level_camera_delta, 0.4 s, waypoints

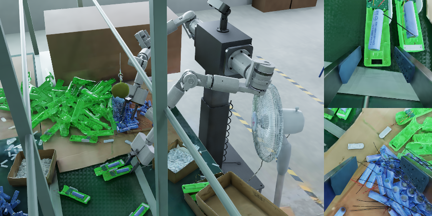R -208 1174 1642, -33 81 -48, -81 1 58, 72. L -173 1280 1309, -56 81 -18, -47 -14 87, 54. Camera 1289, 0 56 83, 100 0 0

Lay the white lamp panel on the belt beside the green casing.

R500500500500500500501 L499495501491501503499
